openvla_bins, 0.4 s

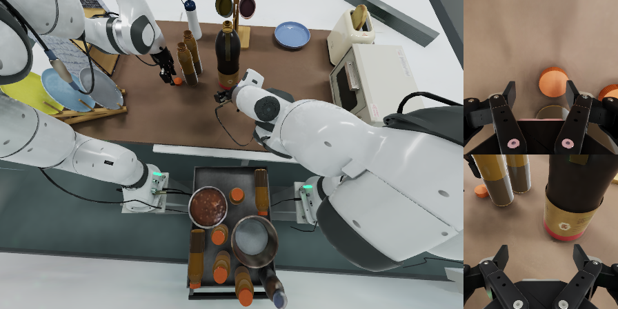R -18 -283 728, -35 -48 81, 89 -43 13, 88. L -284 -368 814, 8 33 94, 0 -94 33, 62. Camera 702, 0 -32 -95

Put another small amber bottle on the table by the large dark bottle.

128 128 128 128 128 128 254 119 196 68 128 145 180 222
